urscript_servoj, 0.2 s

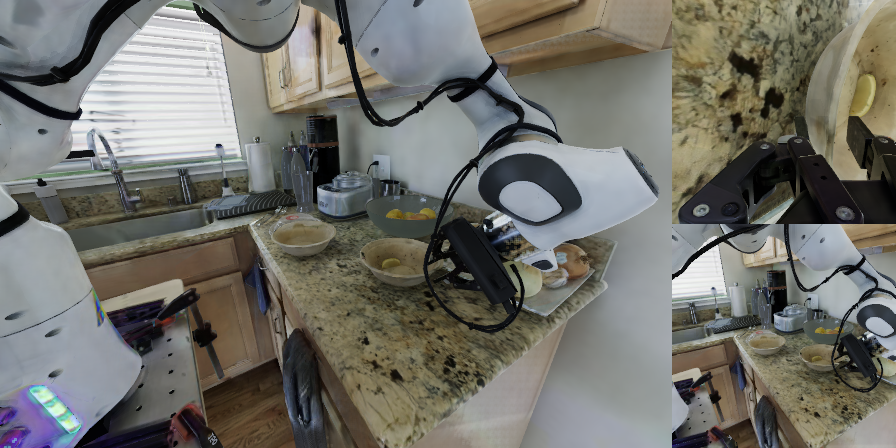R joints -17 49 -10 -88 49 105 -53, 609 -120 57, -2 69 -73, -1 73 69, 35. Camera 169 -395 366, 51 78 -36, 83 -56 -4
servoj([-0.2975, 0.8617, -0.1723, -1.5292, 0.8501, 1.8330, -0.9219])
rq_move(153)

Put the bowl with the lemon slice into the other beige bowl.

servoj([-0.2754, 0.8565, -0.1683, -1.5720, 0.8629, 1.8928, -0.9318])
rq_move(152)
